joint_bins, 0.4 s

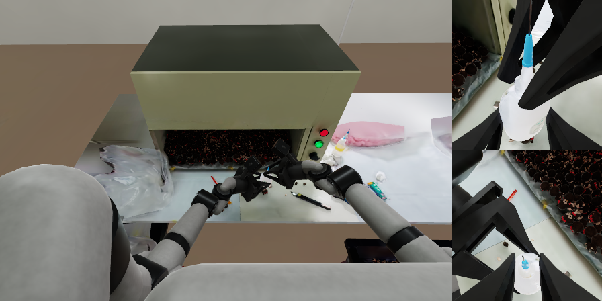R joints 3 33 -17 -105 2 20 -44, 529 -80 131, 41 71 -58, 87 -50 0, 22. L joints 2 7 -22 -75 -9 -7 -41, 527 -73 86, 39 -85 -34, -91 -42 0, 40. Torso joints 720. Base. Camera 66 57 717, 69 0 -72, 0 -100 -1

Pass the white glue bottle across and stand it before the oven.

128 128 128 127 128 129 128 101 128 128 128 128 128 128 130 97 128 128 128 128
